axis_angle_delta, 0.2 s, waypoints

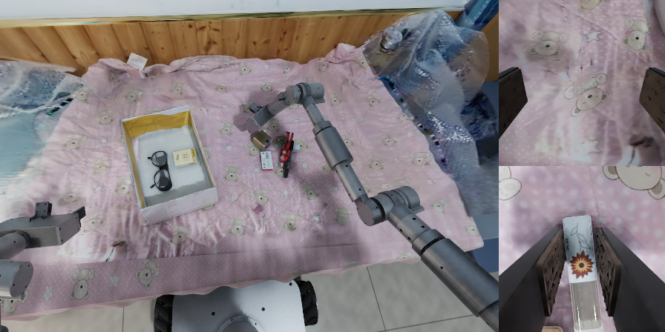R 709 -83 18, 30 27 -91, 67 -74 0, 21. L 360 456 141, 54 3 -84, 3 -100 -1, 78. Camera 153 27 872, 40 -9 -91, -7 -100 6

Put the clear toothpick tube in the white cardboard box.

right position: 0.0 0.0 0.0; rotation: -0.03 -0.02 1.00 0.4; gripper: 1.3
left rotation: -0.97 0.16 0.20 0.1; gripper: 7.8
